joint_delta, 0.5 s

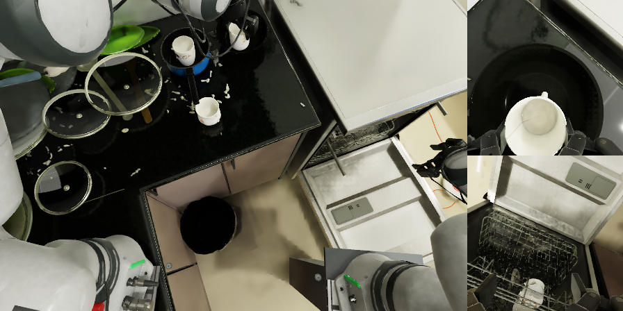R joints -75 62 20 -127 -31 189 96, 397 -589 -158, 35 15 -93, -73 67 -16, 89. L joints -11 44 -10 -95 9 152 0, 697 52 61, 21 -12 -97, -42 -91 2, 65. Camera 66 -2 718, 32 6 -94, 7 -100 -4

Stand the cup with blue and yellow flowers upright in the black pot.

R500500500500500501500499 L483517516526501502498516
